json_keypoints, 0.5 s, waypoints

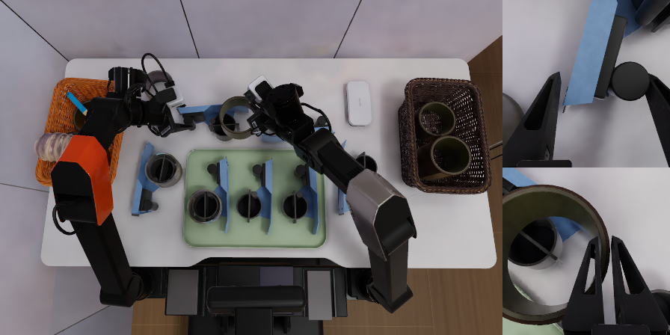R 452 5 125, 61 51 -61, 65 -76 1, 8. L 449 191 46, 23 -60 -77, -93 -36 0, 60. Camera 145 4 847, 20 1 -98, 1 -100 -1
{"right": {"points": [379.0, -55.2, 198.5, 442.8, 16.1, 124.8, 460.7, -5.1, 125.0]}, "left": {"points": [421.5, 263.1, 138.3, 411.8, 177.2, 46.0, 486.2, 205.8, 46.0]}}

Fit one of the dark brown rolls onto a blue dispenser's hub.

{"right": {"points": [384.6, -29.3, 194.7, 446.7, 42.7, 120.8, 460.5, 28.3, 121.0]}, "left": {"points": [421.6, 262.8, 138.7, 430.4, 184.1, 46.6, 466.2, 197.7, 46.3]}}
